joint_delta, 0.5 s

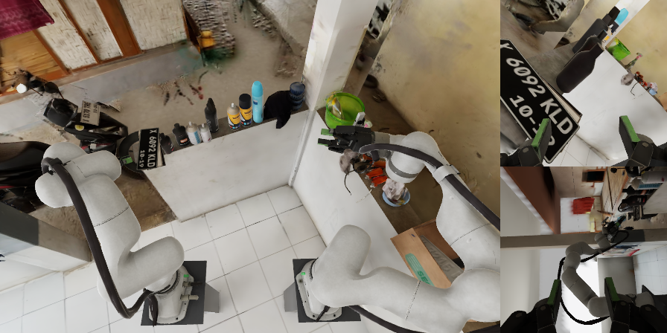R joints 54 -68 -78 -144 29 120 -11, 425 -292 395, 21 98 0, 0 0 -100, 56. L joints 29 48 24 -100 -79 77 108, 534 538 98, 47 -86 -21, -56 -47 68, 82. Camera -138 -30 1186, 49 0 -87, -2 -100 -1

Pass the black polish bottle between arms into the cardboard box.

R500500500500500500500499 L435392472323385648793499
